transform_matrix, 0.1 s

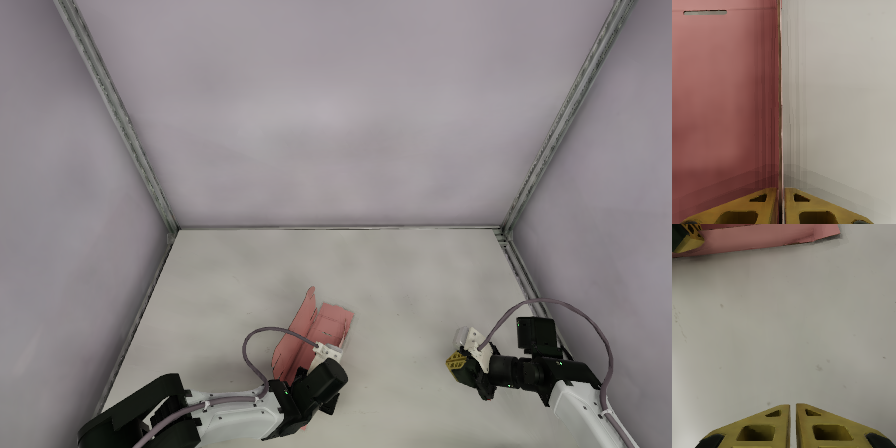R 221 -216 129, 38 68 -63, 87 -50 -1, 0. L 231 57 30, 58 -26 -77, -41 -91 0, 2. Camera -73 42 861, 70 -2 -71, -1 -100 1
right matrix: 0.321 0.868 0.380 0.221 0.538 -0.497 0.680 -0.216 0.779 -0.014 -0.627 0.129; gripper: 0.000
left matrix: 0.706 -0.406 0.581 0.231 -0.315 -0.914 -0.256 0.057 0.634 -0.002 -0.773 0.030; gripper: 0.002

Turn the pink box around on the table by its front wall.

left matrix: 0.620 -0.594 0.512 0.219 -0.461 -0.804 -0.376 0.052 0.635 -0.003 -0.772 0.030; gripper: 0.000
